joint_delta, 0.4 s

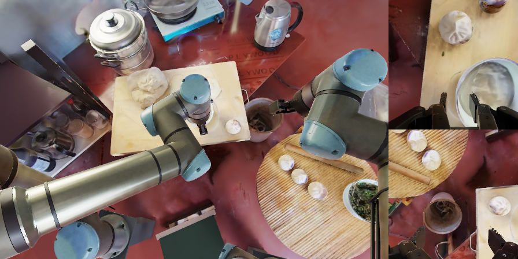R joints 76 -93 111 -117 -81 -24, 518 -250 224, 18 13 -97, -21 97 9, 87. L joints 44 -79 111 -125 -83 19, 482 39 113, 12 7 -99, 90 42 14, 34. Camera 181 -90 852, 34 19 -92, 22 -97 -12

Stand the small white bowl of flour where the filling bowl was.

L497476484536498497540
